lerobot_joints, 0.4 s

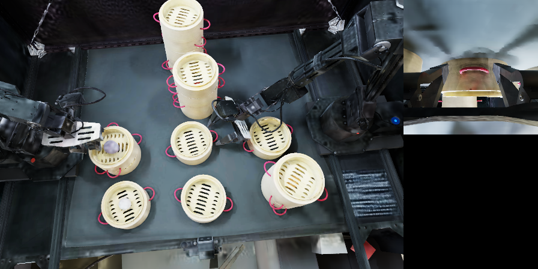R joints -13 13 51 -46 -31 24, 7 -56 25, -21 75 -63, -97 -26 1, 60. L joints -12 -36 60 1 61 -104, -36 310 96, 0 -9 -100, 0 100 -9, 33. Camera -290 -3 778, 37 -2 -93, -8 -100 -2
{"right_j1.pos": -12.8, "right_j2.pos": 12.6, "right_j3.pos": 51.1, "right_j4.pos": -45.7, "right_j5.pos": -30.8, "right_j6.pos": 23.9, "right_grip.pos": 98, "left_j1.pos": -12.0, "left_j2.pos": -36.1, "left_j3.pos": 59.6, "left_j4.pos": 1.1, "left_j5.pos": 61.4, "left_j6.pos": -104.0, "left_grip.pos": 54}

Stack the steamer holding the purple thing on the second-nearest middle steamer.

{"right_j1.pos": -12.4, "right_j2.pos": 12.8, "right_j3.pos": 50.3, "right_j4.pos": -45.8, "right_j5.pos": -31.1, "right_j6.pos": 23.6, "right_grip.pos": 100, "left_j1.pos": -12.3, "left_j2.pos": -36.1, "left_j3.pos": 60.2, "left_j4.pos": 1.1, "left_j5.pos": 61.3, "left_j6.pos": -104.1, "left_grip.pos": 52}
